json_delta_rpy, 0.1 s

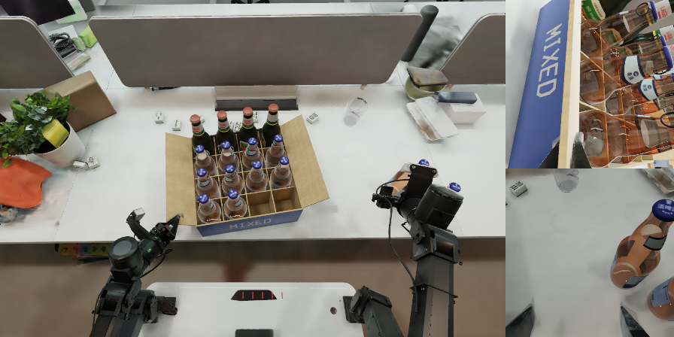R 295 -399 226, 77 -15 -62, -19 -98 0, 62. L 234 226 154, 84 -40 -37, 9 -56 82, 4. Camera -8 2 896, 48 0 -87, 0 -100 0

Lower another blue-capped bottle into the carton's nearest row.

{"right": {"position": {"x": -3.2, "y": -12.9, "z": 0.1}, "rotation": {"roll": 0.2, "pitch": -0.1, "yaw": -2.2}, "grip": 0.71}, "left": {"grip": 0.00}}
